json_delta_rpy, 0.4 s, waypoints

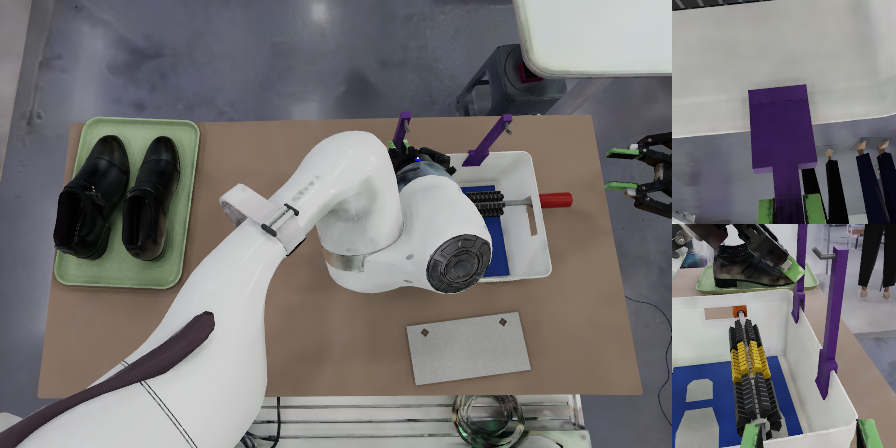R 538 -458 224, 18 97 -19, 98 -17 8, 50. L 589 -110 202, 69 3 -72, -3 100 1, 14. Camera 305 3 847, 23 -1 -97, -2 -100 0

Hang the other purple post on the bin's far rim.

{"right": {"position": {"x": 0.1, "y": -0.2, "z": 0.0}, "rotation": {"roll": 0.0, "pitch": 0.0, "yaw": 0.1}, "grip": 0.60}, "left": {"position": {"x": -1.3, "y": -0.4, "z": -12.4}, "rotation": {"roll": -0.3, "pitch": -0.2, "yaw": -0.1}, "grip": 0.00}}
